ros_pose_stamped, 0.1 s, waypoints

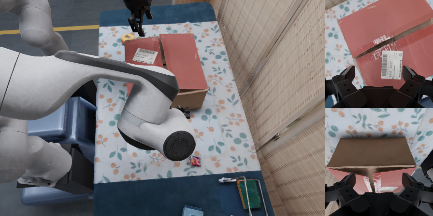R 480 -160 275, -2 64 -77, -100 -3 0, 85. L 433 184 335, 27 -4 -96, -37 -93 -7, 85. Camera 440 -503 971, 4 45 -89, 100 -8 0
right_pose: {position: {x: 0.4799, y: -0.1600, z: 0.2755}, orientation: {x: -0.676, y: 0.654, z: 0.245, w: 0.237}}
right_gripper: {position: 0.0850}
left_pose: {position: {x: 0.4331, y: 0.1838, z: 0.3353}, orientation: {x: -0.972, y: 0.190, z: -0.140, w: 0.009}}
left_gripper: {position: 0.0849}

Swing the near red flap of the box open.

right_pose: {position: {x: 0.5075, y: -0.1276, z: 0.2465}, orientation: {x: -0.661, y: 0.619, z: 0.310, w: 0.289}}
left_pose: {position: {x: 0.4639, y: 0.1670, z: 0.3369}, orientation: {x: -0.986, y: 0.037, z: -0.162, w: 0.004}}
